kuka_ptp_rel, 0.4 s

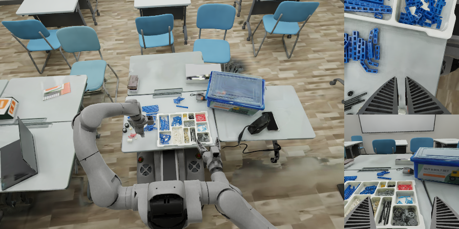R joints -167 -43 22 -164 40 -8 -35, 362 -249 158, 93 2 -37, 2 -100 -3, 119. L joints -41 24 147 -103 -79 41 -31, 475 173 50, -1 0 -100, -99 -16 1, 15. Camera -129 -33 1271, 53 -1 -85, -5 -100 -3

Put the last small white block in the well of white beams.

L: PTP_REL {A1 -1.33, A2 3.38, A3 3.69, A4 -1.04, A5 7.05, A6 -4.41, A7 -3.60}
L: GRIP(16.1)
